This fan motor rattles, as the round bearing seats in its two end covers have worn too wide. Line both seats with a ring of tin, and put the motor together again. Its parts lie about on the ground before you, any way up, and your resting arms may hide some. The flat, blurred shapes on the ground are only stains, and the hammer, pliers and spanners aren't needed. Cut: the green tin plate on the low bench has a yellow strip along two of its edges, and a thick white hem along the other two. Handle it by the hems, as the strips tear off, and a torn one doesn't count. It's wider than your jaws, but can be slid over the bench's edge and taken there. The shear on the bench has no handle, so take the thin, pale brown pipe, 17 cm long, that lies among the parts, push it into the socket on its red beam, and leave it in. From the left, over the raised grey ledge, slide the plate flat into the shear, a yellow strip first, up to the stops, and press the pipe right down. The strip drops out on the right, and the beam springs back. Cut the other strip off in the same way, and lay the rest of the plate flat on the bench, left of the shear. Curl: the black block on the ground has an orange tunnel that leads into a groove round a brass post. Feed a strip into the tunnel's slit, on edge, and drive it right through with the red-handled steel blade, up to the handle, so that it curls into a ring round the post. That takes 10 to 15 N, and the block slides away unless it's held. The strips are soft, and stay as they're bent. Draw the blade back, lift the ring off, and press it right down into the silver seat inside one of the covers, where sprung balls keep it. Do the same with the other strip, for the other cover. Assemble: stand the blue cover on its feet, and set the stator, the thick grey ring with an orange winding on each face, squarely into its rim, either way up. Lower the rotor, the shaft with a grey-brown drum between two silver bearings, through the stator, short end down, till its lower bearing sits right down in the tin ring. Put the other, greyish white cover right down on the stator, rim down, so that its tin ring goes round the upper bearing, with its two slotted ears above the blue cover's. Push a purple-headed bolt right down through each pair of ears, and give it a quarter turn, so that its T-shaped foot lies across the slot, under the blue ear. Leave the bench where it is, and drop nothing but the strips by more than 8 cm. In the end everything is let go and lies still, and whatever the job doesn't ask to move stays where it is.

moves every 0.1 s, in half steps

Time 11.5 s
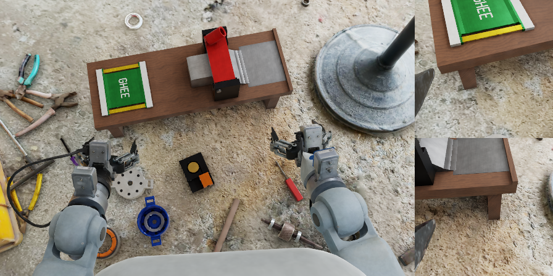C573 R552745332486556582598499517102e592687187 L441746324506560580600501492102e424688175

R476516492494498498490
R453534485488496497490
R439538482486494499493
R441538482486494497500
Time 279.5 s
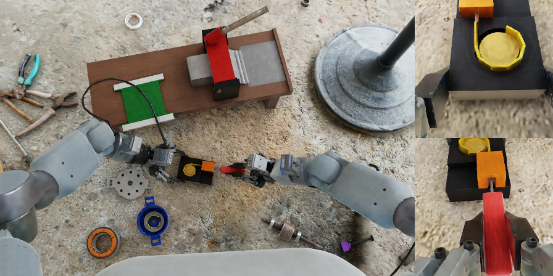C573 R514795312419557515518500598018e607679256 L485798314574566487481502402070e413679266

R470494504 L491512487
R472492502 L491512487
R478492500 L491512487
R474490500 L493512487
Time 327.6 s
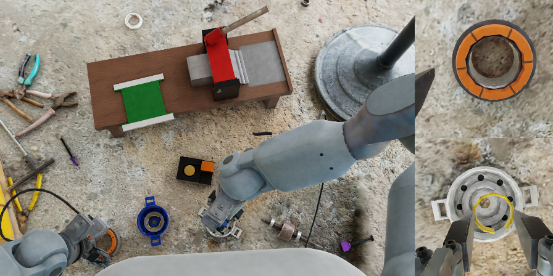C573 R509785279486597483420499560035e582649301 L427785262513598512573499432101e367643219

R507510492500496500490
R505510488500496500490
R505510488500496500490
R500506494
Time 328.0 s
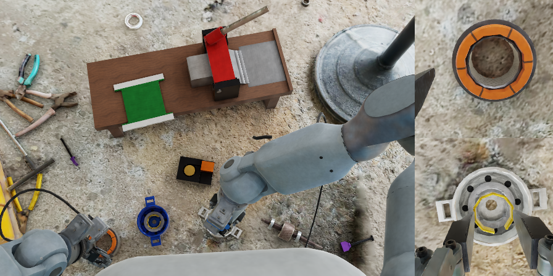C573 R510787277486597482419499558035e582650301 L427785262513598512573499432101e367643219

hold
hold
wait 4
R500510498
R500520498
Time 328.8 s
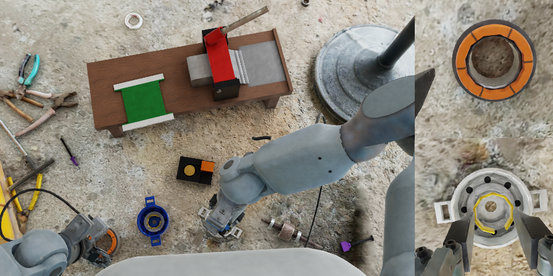C573 R510789277486597482418499558035e581650301 L427785262513598512573499432101e367643219

R502522498
R502518500
R502516500
R502514500
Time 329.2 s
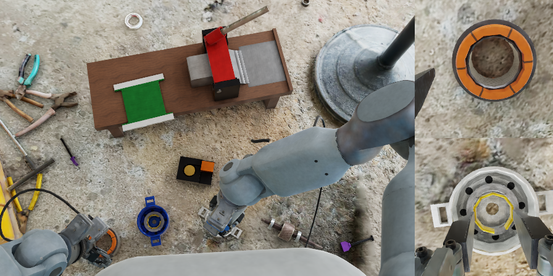C573 R510792277486597482418499558035e580653300 L427785262513598512573499432101e367643219

R502514500
R500514500
R500508500
Re506508494
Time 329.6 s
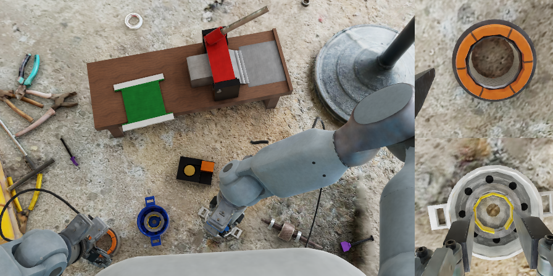C573 R510794277486597482418499558035e579654299 L427785262513598512573499432101e367643219

Re506506494
hold
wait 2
R502502500
R502504500
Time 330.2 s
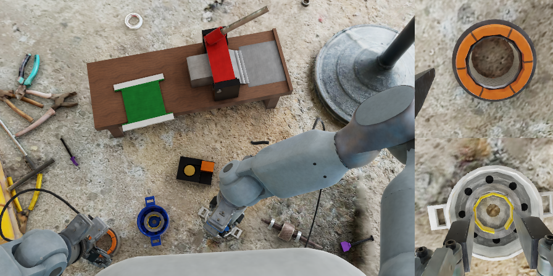C573 R510794277486597482418499558035e580655299 L427785262513598512573499432101e367643219

R502508500
R500512500
R500508500
R502504500
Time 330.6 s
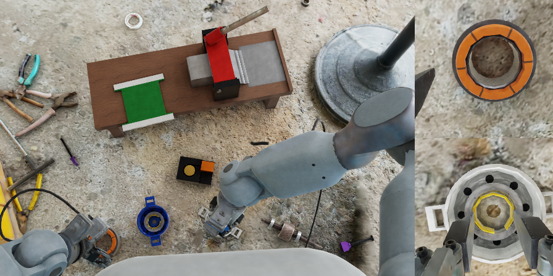C573 R510796277486597482418499558035e580656298 L427785262513598512573499432101e367643219

hold
hold
R500504500500498500506
R500506500
R500506500
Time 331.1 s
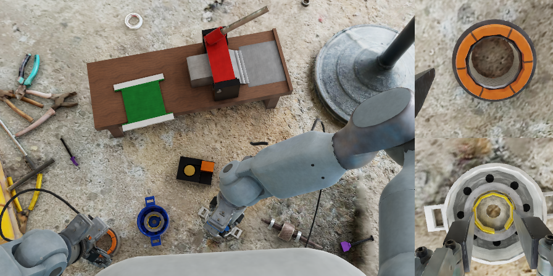C573 R510796277486597482418499557036e579656298 L427785262513598512573499432101e367643219

R500506500
R500504500
hold
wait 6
R500502500500500500514 L500500500500486500500
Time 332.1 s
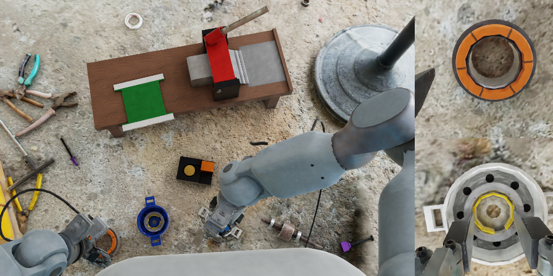C573 R510797277486597482418499557037e579656298 L426785262512598512575499434101e367644219

R500500500500500500509 L500500500500470500500
R500498500500500500505 L506498502500466500500
L510496505500466498500
R502468500500498500531 L510496507502482498500
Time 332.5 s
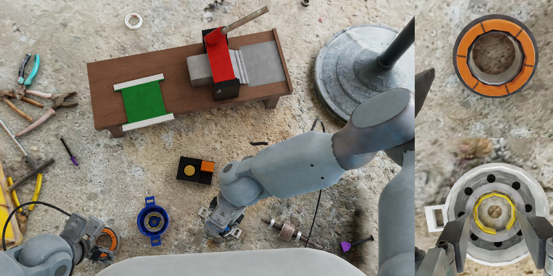C573 R510796277486597482418499557048e580656299 L426785261509599514588499453101e367645218

R504438500502496500531 L506498504
R500434502502496500521e529462508 L506498506
R508450497504482502506e520466507 L506498506
R518460495508468505500 L506498506
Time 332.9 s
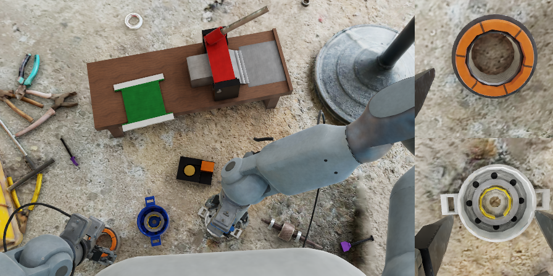C573 R512785277487598484413497549074e583648301 L426785261509599514588499453101e367645218

R529464492510462503500 L504498506
R529466492510462501500 L504498506e499496512
R531472490508464501500 L504498504e499496512
R531476490508464503500
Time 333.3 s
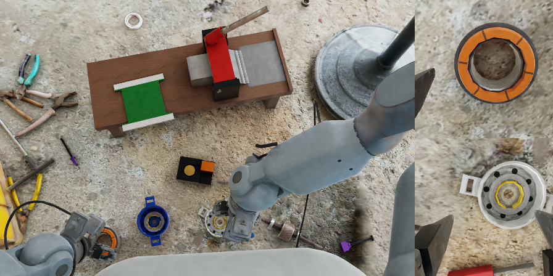C573 R518779277490599488403493523074e583640304 L426785263509598516588499453101e367645219

R535480490510462503500 L500500494
R539484491510462503500 L500500494
R541490489508464501500 L502500496
R543494489508464501500 L502500496
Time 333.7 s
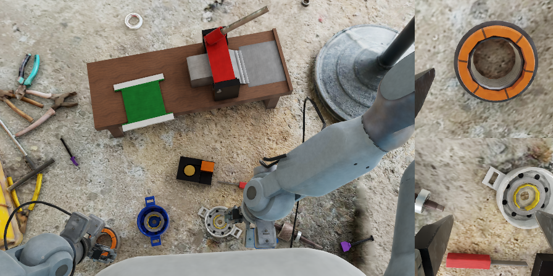C573 R525777276490599493401490495074e583633305 L426785262509598515588499453101e367645219

R541496489510462503500e504480502 L502500496
R545498487510464501500e504482502
R545498485508466501500
R545498489508464501500
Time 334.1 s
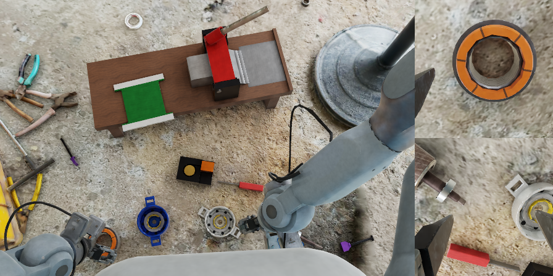C573 R533777274490599498406489467074e583629306 L427785262509598515588499453101e367645219

R545498491510462501500
R545498491510464501500 Le499496512
R545500489508464501500 Le499496512
R545504491508464501500
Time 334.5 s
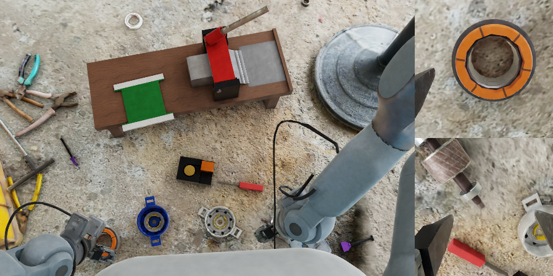C573 R540777272488599502419491442074e580627308 L427785262509598515588499453101e367644220

R543510491510464501500e500504500
R541512491510464501500e502510498
R537518489508470501500
R532518494506474500500
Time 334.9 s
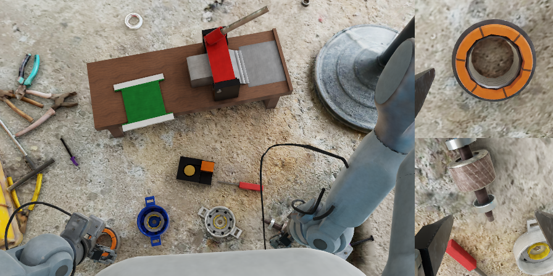C573 R547779271485599506436495423074e579628308 L427785262509598515588499453101e367644220

R527516494506478500500
R516510497504488500500e512510495
R512508497502490498500e521508493
R510508501504490500500
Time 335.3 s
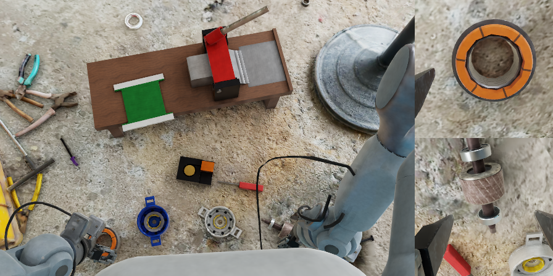C573 R550781270484598507445497416074e580630307 L427785262509598515588499453101e367644220

R510510499504488500500
R514510497502488500500
R512510499502488500500e514508495 Le499496512
R510508499504490500500e521508491 Le499496512
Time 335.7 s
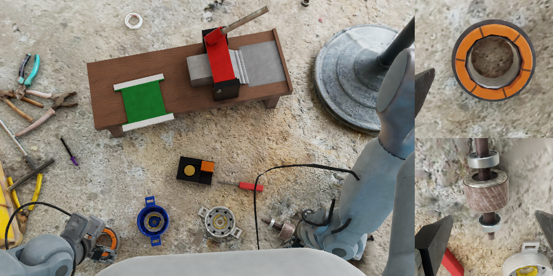C573 R552783270483598508453499412074e581632307 L427785262509598515588499453101e367644221

R506504500
hold
hold
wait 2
L500516500
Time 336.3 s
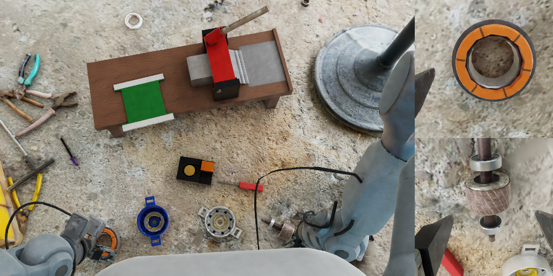C573 R553784269483598508454499411074e582633306 L427785262509598515588499453101e367644222

L500530500
L498536498
L496532496
L496526496
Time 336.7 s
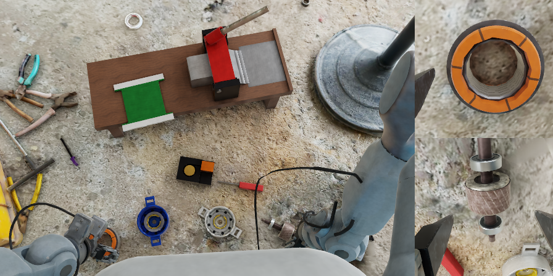C573 R553784269483598508454499411074e582633306 L427791262509598516588499453101e369648223

L498516496
L498514496
L500516498
L500518498
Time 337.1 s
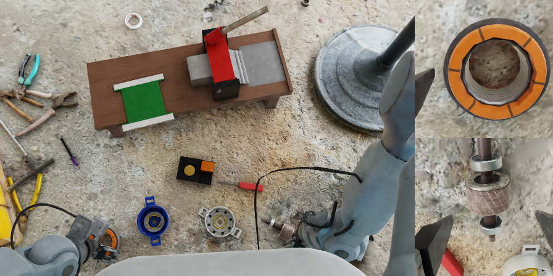C573 R553784269483598508454499411074e582633306 L427793262509598515588499453101e369650223

L500516498
L498516496
L498512496
L500506496
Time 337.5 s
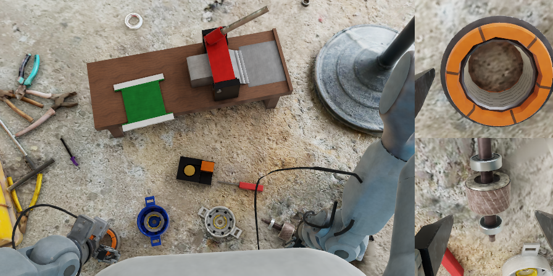C573 R553784269483598508454499411074e582633306 L426796262509598515588499453101e370651223

L500504498
L500502498498500500460
L500502498498500500460
L502502500500500500460
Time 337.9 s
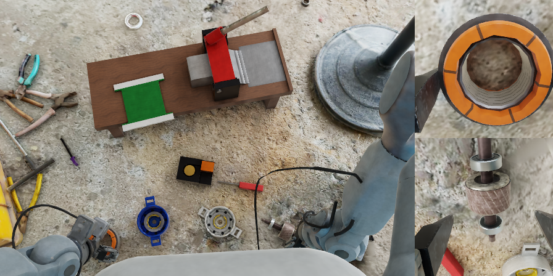C573 R553784269483598508454499411074e582633306 L426796262509599515588499453086e370651224

L502502500500500500460
L500502500500500500460
L500502500500500500460
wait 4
L500454500500498500490
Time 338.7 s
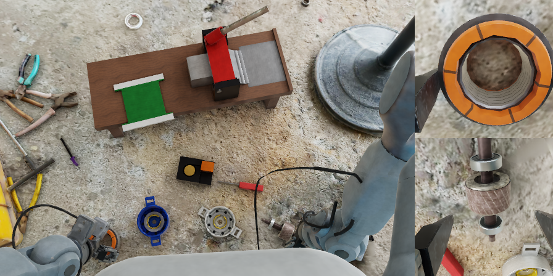C573 R553784269483598508454499411074e582633306 L426795261509599514589499454086e370650223

L500408500500494500490
L521398516502494498490
L544408531504494496490
L562442535504494496490
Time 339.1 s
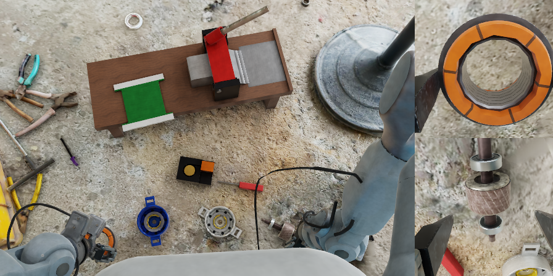C573 R553784269483598508454499411074e582633306 L429778261507599514591499459086e367642222

L569472539504496498490
L573484537502496498490
L569488539
L569492541502496498490
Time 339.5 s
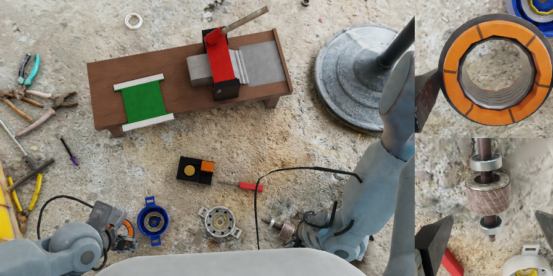C573 R553784269483598508454499411074e582633306 L443776266507599514592499461086e370651225

L567492539502494498490
L544494533
L534494529
L532496526502498500490e516518533
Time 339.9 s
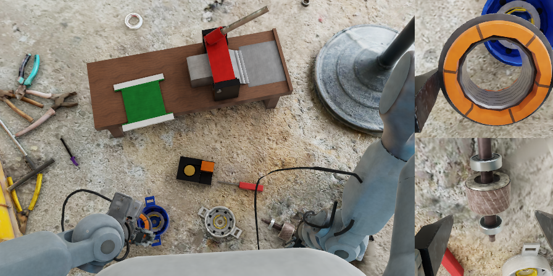C573 R553784269483598508454499411074e582633306 L452776271507599514593499464086e375659229

L536494527e515516537
L525498518502498500490
L519500511
L517498509
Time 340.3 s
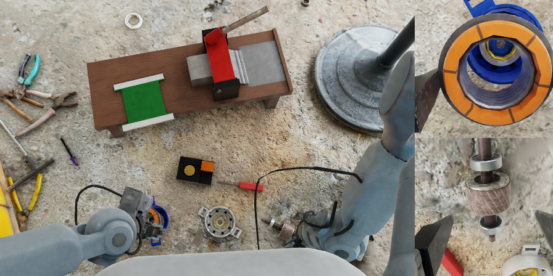C573 R553784269483598508454499411074e582633306 L458776273507599515594499465086e377662234

L515496511e506502527
L515498511e506500531
L515498511
L513498509
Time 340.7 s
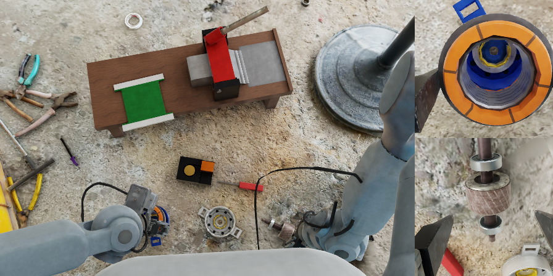C573 R553784269483598508454499411074e582633306 L460776275507599515594499465086e379663237

L510498507
L504498504
L502498504e499494514
L500498504e499494514
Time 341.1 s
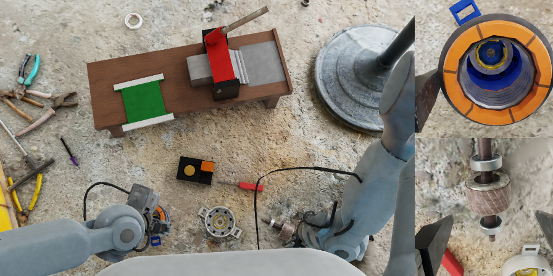C573 R553784269483598508454499411074e582633306 L461776275507599515594499465086e379663239

L500498504
hold
hold
L502498504
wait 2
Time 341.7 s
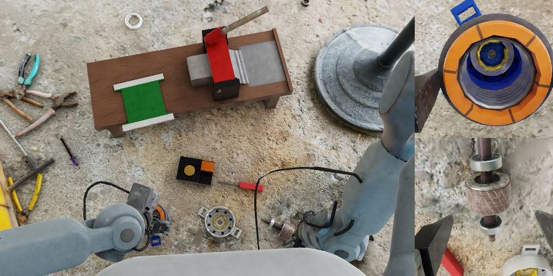C573 R553784269483598508454499411074e582633306 L461775276507599515594499465086e379663239

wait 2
L500504500
L500512500
L500516498
L500516496
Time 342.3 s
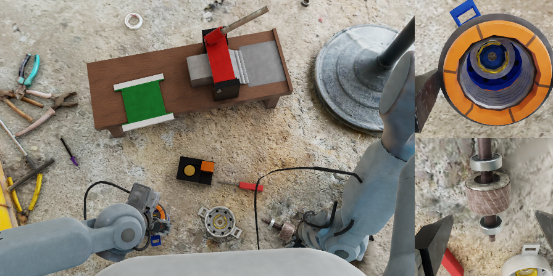C573 R553784269483598508454499411074e582633306 L461777276507599516594499465086e380664240

L500516496e505498514
L498510498e503496514
L498502498
hold
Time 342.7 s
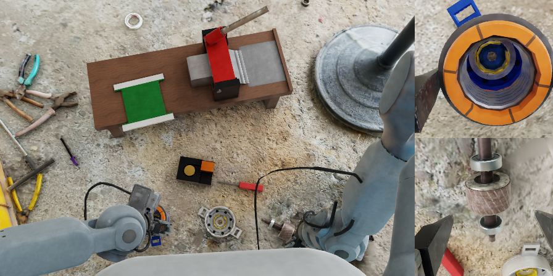C573 R553784269483598508454499411074e582633306 L461779275507599516594499465086e380664241

hold
L500502498
L500504498
L500508498
L500512498
L500514498
L498516498e505500514
